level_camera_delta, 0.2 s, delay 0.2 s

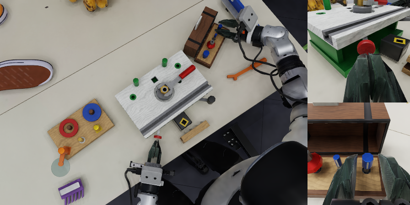R 217 728 437, -82 38 43, 47 1 88, 27. L 13 715 66, 16 10 98, 99 -1 -16, 0. Camera 771, 1 97 25, 100 -1 0

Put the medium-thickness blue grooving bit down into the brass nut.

R498500500500499500501 L500500500
